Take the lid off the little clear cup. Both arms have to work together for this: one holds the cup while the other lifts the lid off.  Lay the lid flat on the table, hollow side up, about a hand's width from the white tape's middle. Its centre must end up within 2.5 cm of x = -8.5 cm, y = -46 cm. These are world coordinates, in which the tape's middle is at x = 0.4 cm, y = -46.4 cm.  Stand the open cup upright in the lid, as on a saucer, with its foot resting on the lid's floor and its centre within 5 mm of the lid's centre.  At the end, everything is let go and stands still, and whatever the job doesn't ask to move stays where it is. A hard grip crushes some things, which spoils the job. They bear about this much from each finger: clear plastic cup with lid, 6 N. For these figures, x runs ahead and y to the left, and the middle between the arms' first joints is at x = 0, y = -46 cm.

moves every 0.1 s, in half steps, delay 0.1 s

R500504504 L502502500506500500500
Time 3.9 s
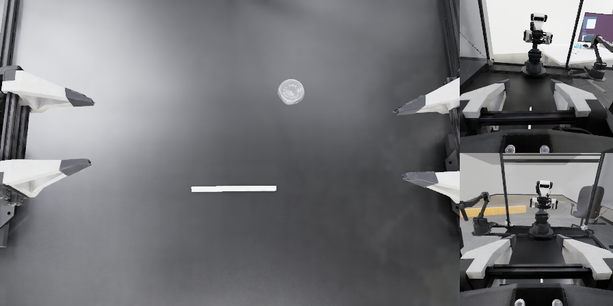C574 R543614283401488496497497600066 L462621288600496503503496400067

R500510506500504498500 L504504500512500499500
R501526518502508494500 L512510497532500500500
R503542526499512490500 L518518497550500503500
R504564540497516484500 L528526495574500502500
R505580554497520482500 L534532490592500503500
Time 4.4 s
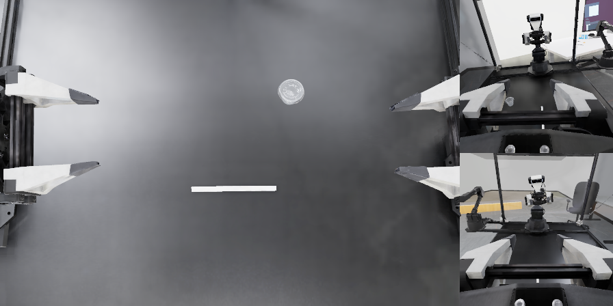C574 R544620287400492502502497600066 L464623289600496502503521402067

R503592562497522480500 L538538492606500503500
R503600564499524478500 L540540490610500502500
R501602564499524478500 L540540492612500502500
R501602562497522480500 L540538492612500500500
R501602562495522480500 L540534494612500500500
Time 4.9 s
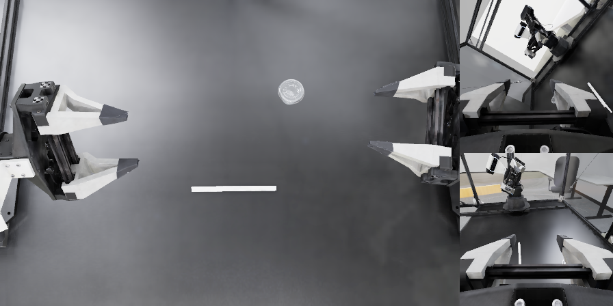C574 R544641301402508519519498598066 L472632290600499501501589455067

R499602562493522480500 L540530496612500500500
R497602560493522480500 L540526498612500498500
R495602560493522482500 L542518498612500496500
R491598557493522484500 L542516502612500496500
R489594555495520486500 L542512504612500496500
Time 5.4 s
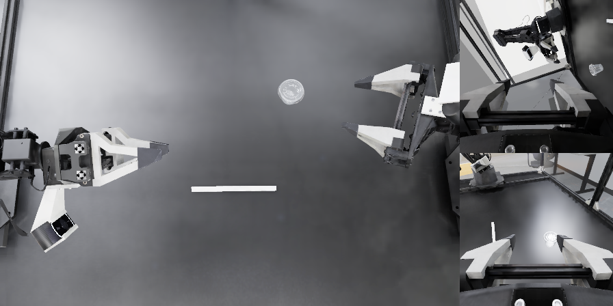C574 R544664314410525535535499593066 L480640291600503501497588547067

R480578549497514490500 L538508506608498494500
R474564545500512496500 L534502504604498495500
R474546533500506500500 L528496503584500494500
R473532525 L522494503568500495500
R481516517 L516488501544500494500
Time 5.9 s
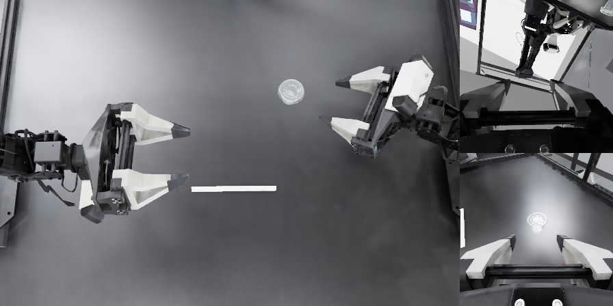C574 R540682324416534542544499590066 L487644291600503503496526596067

R486504509 L512486499526500495500
R490494503 L508484500512500493500
R494492500 L506482500504500494500
R496490500 L504482500
R494488500 L504482498
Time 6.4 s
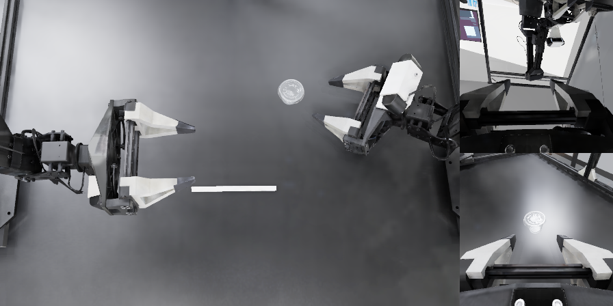C574 R539685325416534542544499590066 L488644291600503503496510599067

R496488500 L504482498
R494488500 L502484500
R496488500 L502488500
R496490500 L500492500
R498494500 L500494498
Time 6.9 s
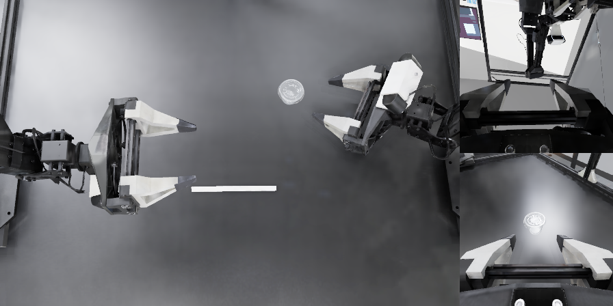C574 R538684325415533542544499590066 L489642291600501503497510599067

hold
hold
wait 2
R492512502500500500495
R486522505500500500495
R470542510500500498495
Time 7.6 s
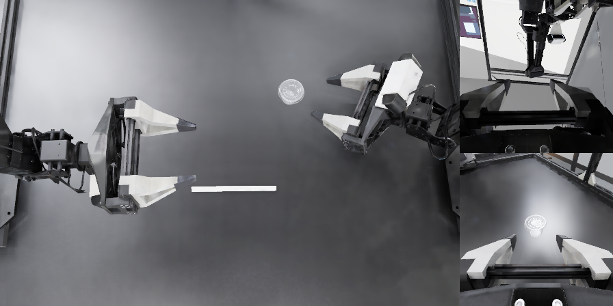C574 R537684326415531542544499590063 L489642291600500503497510599067

R459554514500500498495
R451546517500498498495
R447530519500498498495
R461516514500498498495
R474510505500498498495
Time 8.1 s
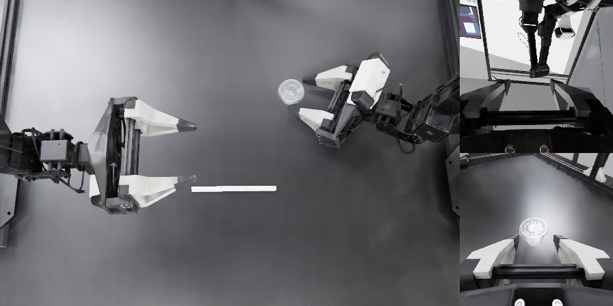C574 R528691331415531543545499589054 L489642291600500503497510599067

R488508501
R496508496
R498508494
R500508494
R500508494
R498506494
R500506494
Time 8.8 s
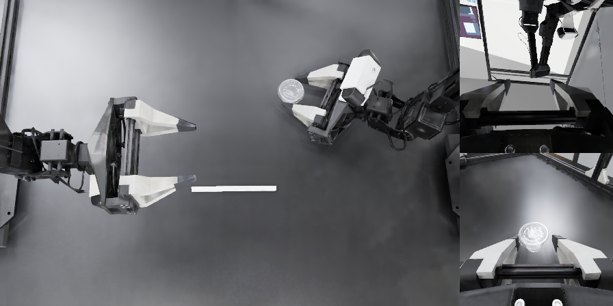C574 R526692331415531543544499590050 L489642291600500503497510599067

R500504496
hold
hold
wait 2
R500500500500500500495
R500500500500500500495
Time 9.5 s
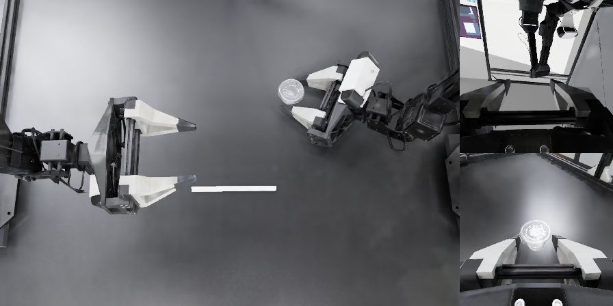C574 R526692331415532542544499590049 L489642291600500503497510599067

R500500500500500500495
R500500500500500500495
R500500500500500500495
R500500500500500500495
R500500500500500500495
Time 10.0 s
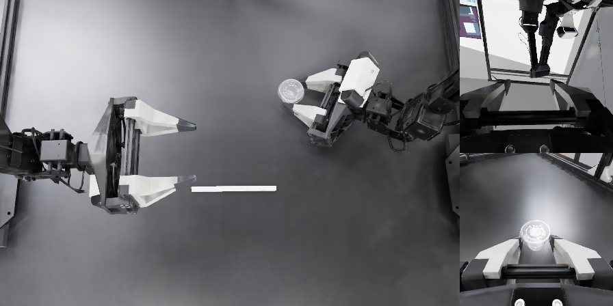C574 R526692331415532542544499590040 L489642291600500503497510599067

R500500500500500500495
R500500500500500500495
R500500500500500500495
R500500500500500500495
R500500500500500500495
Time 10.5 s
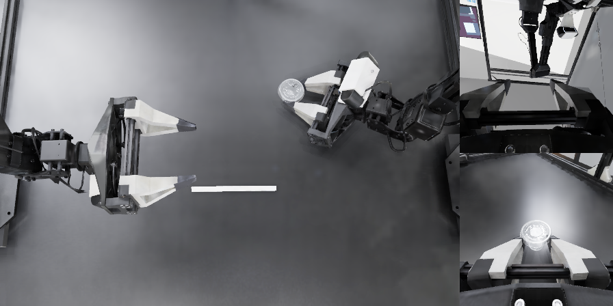C574 R526692331415532542544499590033 L489642291600500503497510599067

R500500500500500500495
R500500500500500500495
R500500500500500500508
hold
hold
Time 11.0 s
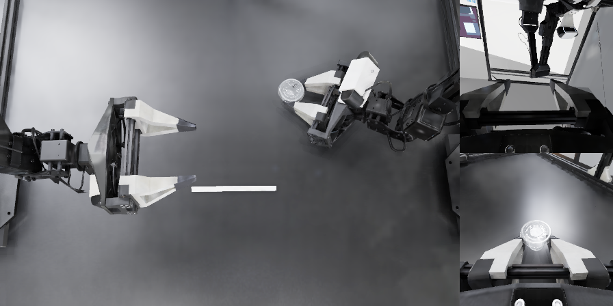C574 R526692331415532542544499590032 L489642291600500503497510599067

hold
R500498500
hold
R498478496
R498460492
R488430469500494506500
R483414447501488510500
R474412415501480516500 L506502500
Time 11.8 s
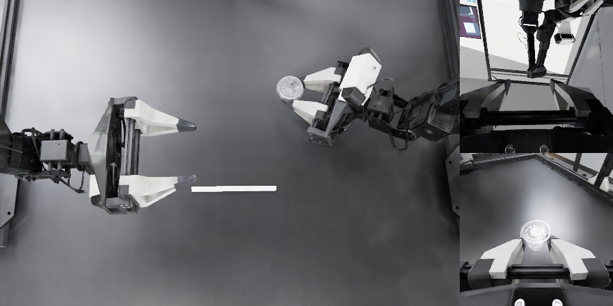C574 R524685328414530540542499591032 L489642291600500503497510599067

R469416395501474520500 L514504499
R464422382499472524500 L526508499
R464428378497470524500 L534510498
R464432380497470524500 L536510500
R460430386495472526500 L538510500
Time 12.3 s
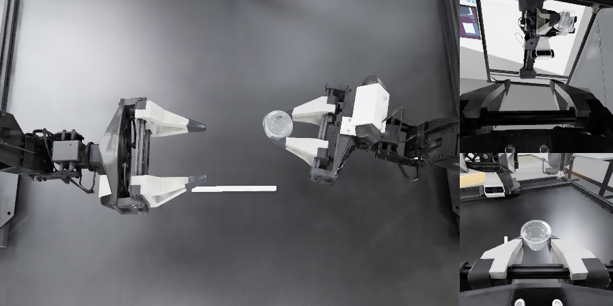C574 R515668304404516521522503598032 L493643291600501503497510599067

R463428408493474528500 L536510500
R468428426493474526500 L536508500
R482444459495480520500 L526506499
R489456483497486516500 L518504497
R494472496499494510500 L510502497
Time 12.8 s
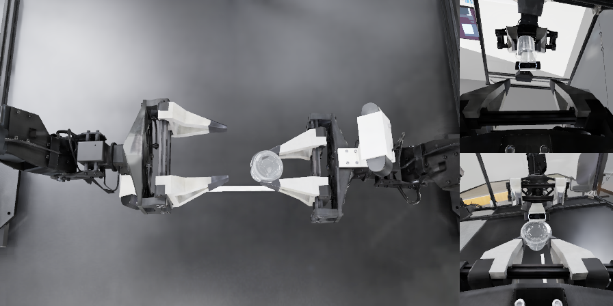C574 R510656286400501502502509600032 L499645291600501503496510599067

R494480504500500506500 L506500498
R496484508
R496486508
R496488508
R496488508
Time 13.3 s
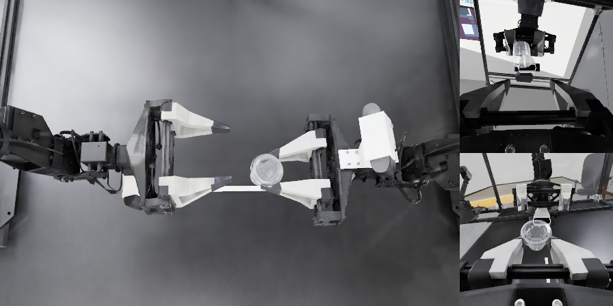C574 R509654285400499499499509600032 L500645291600501503497510599067

R496492508
R498494506
R498498504
hold
hold
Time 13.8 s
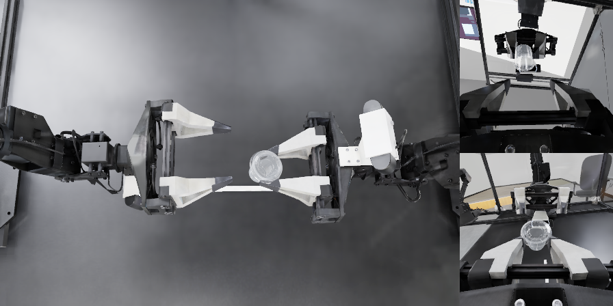C574 R509653286400498500500509600032 L500645291600500503497510599067

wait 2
L508502496500500500495
L517504489500500500495
L535508484500500500495
L547512484500500500495
L549514487500500500495
L546516494500500500495
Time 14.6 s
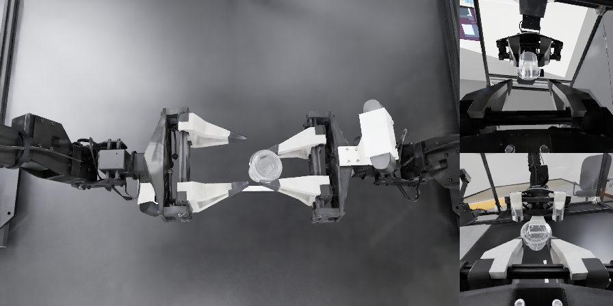C574 R509653286400498500500509600032 L507647289600500503497510599058

L532510496
L522504499
L510500499
L504500500
hold
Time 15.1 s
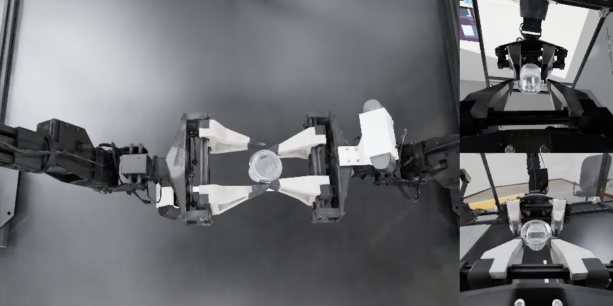C574 R509653286400498500500509600032 L512649288600500503497510599055

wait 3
L500498502500500500495
L500498500500500500495
L500498500500500500495
L500498502500500500495
L500496502500500500495
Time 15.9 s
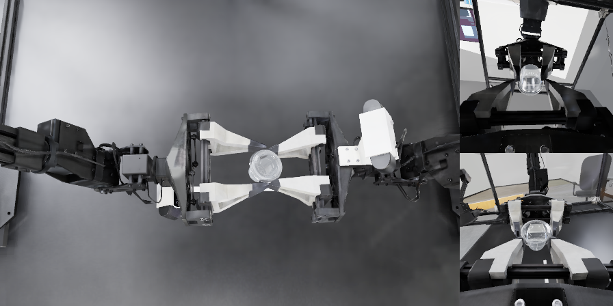C574 R509653286400498500500509600032 L513649288600500503497510599049

L500498500500500500495
L500496500500500500495
L500496500500500498495
L500496500500500498508
hold
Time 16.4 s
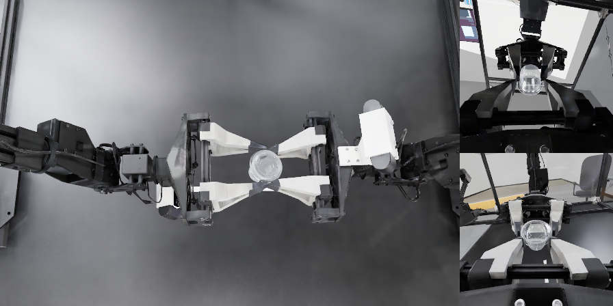C574 R509653286400498500500509600032 L513649288600501503497510599047

hold
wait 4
R500504500
R500506500 L500498500
R498512498 L502496500
R498518498 L502494502
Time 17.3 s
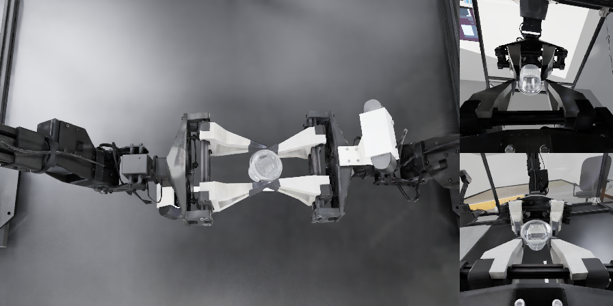C574 R509653286400497500500509600032 L513648288600500503497510599047

R496520498 L502494502
R494520496 L502494502
R496530494 L500488502
R498536494 L500486502
R507540490 L482486503486500503500
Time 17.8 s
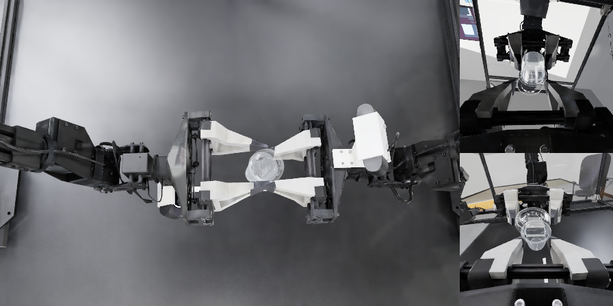C574 R508658286400498501501510600032 L513646288600499503497510599047

R515540485 L466490502472502505500
R523540481502494494500 L450508493446504511500
R531544476503492490500 L439526485427506516500
R533546474505492486500 L443544473407504521500
R535546470505490484500 L450552462395504523500
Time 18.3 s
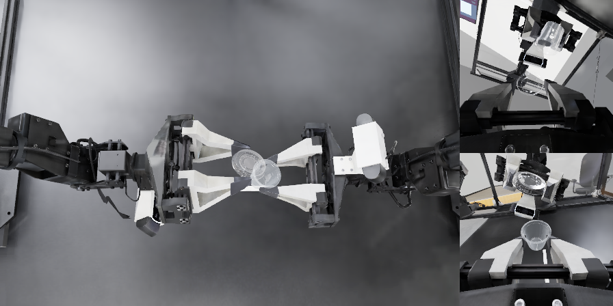C574 R510665285400499500500509600032 L506645287600503500499546589047

R532546468505490482500 L460564456389502526500
R532548468505488480500 L466566458387500528500
R532548466507488480500 L474570461385496528500
R532548466507488480500 L480578463385494532500
R532548464507488480500 L484582465388490534500
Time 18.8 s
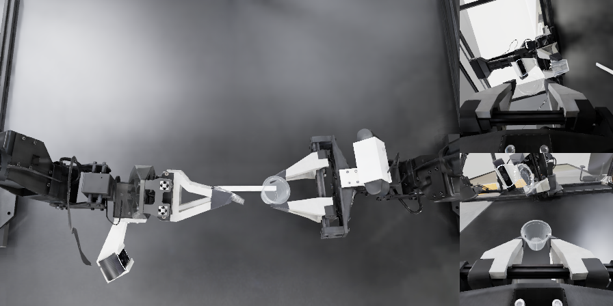C574 R515672280401510495495506600032 L500655277599512491489598518047

R532546462507488480500 L486582467390488536500
R530546464507488480500 L490582470390484536500
R528546465507488478500 L495580474390482536500
R527542471507490480500 L499574480394478535500
R527538471507488480500 L503572482396476535500
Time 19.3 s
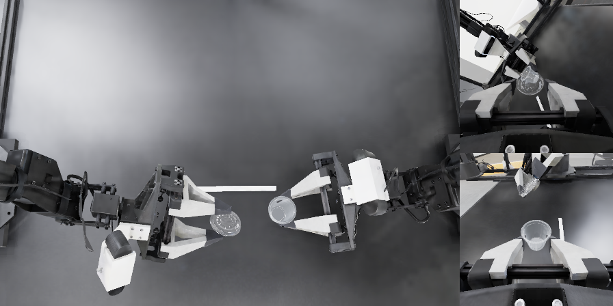C574 R518680274403522488489502599032 L498670270596523486474569432047

R523532477507490482500 L505572486408478533500
R521526479507490486500 L505572488419480530500
R519516483505492490500 L502570492443484523500
R515510485504494494500 L502566496461488518500
R511504489502496496500 L500556498481494511500
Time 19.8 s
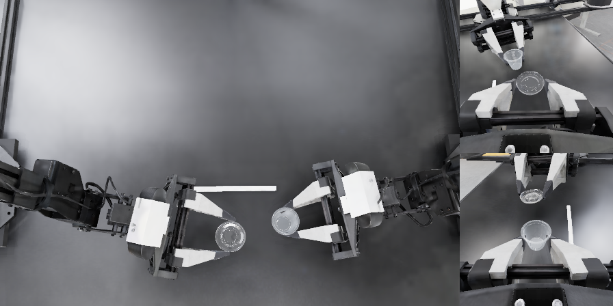C574 R520686271406532485484500599032 L500682265594531483480508402047

R511502489 L500546500492498506500
R512500491 L498534500
R510500492 L496526502
R510502493 L494518502
R508502496 L494514504
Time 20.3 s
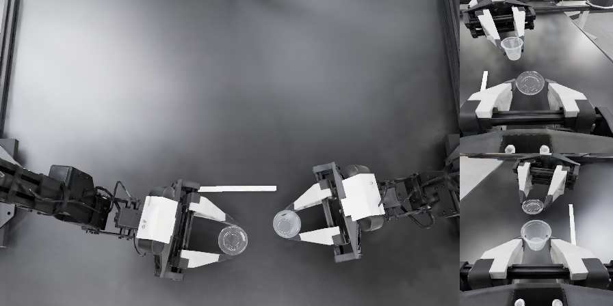C574 R521686270407533484483499599032 L501688264593532483481501402047

R504502500 L494514504
L494514504
L494514504
L496510504
L496508504
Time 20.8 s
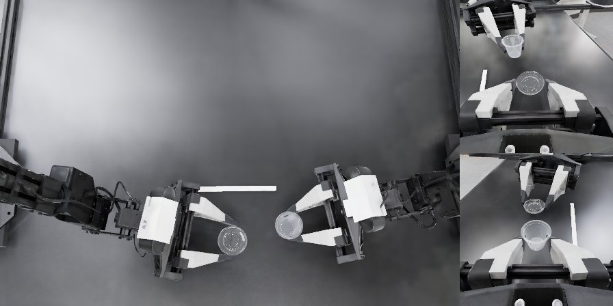C574 R522686270407533484483499598032 L501688264593533483481501402047

L496506504
L496504504
L496504504
L496504502
hold
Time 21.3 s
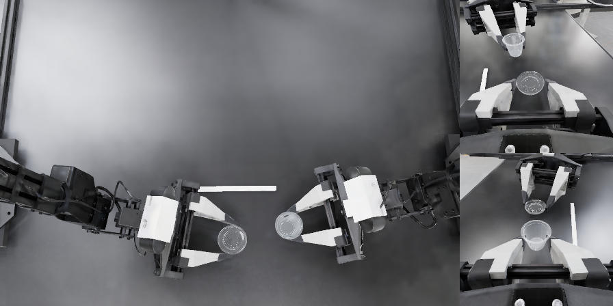C574 R522686269407533484482499598032 L501689265593533483482501402047

hold
L498506500
L498510500
L500518500
L500524500
L502522500
L504516498
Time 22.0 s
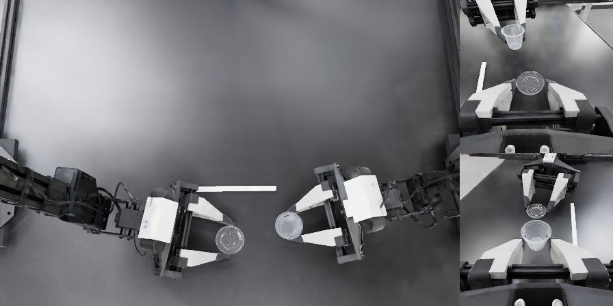C574 R522686269407533484482499598032 L499693265592534483482501402047

L506508498
L508502496
L508498496
L508498498
L506498496
